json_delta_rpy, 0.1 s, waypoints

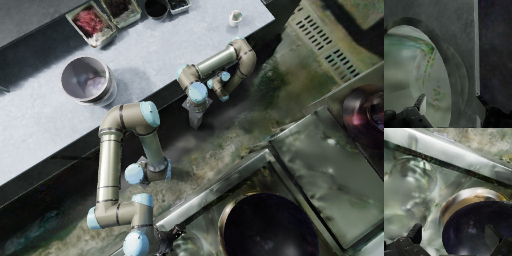R 379 -365 412, 48 2 -88, 1 100 3, 88. L -139 750 -423, -53 24 -81, 74 -32 -59, 72. Camera 225 -61 1348, -11 14 -98, 80 60 0

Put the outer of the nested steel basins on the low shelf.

{"left": {"position": {"x": 11.3, "y": -4.6, "z": 15.8}, "rotation": {"roll": 2.4, "pitch": 5.5, "yaw": -0.4}}}
